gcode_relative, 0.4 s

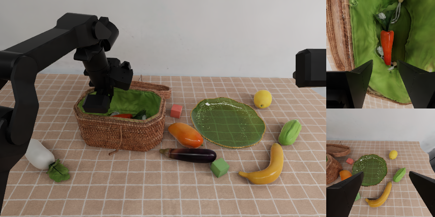R 347 -296 303, 78 1 -63, 2 -100 1, 86. L 492 178 123, 24 -5 -97, -97 9 -24, 46. Camera -4 34 511, 76 -3 -65, -2 -100 3

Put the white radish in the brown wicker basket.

T1 G91 G1 X0.0 Y0.0 Z0.0 A0.0 B0.0 C0.0 S86.0
T2 G91 G1 X-18.7 Y39.7 Z50.0 A-5.1 B-0.4 C26.9 S46.9
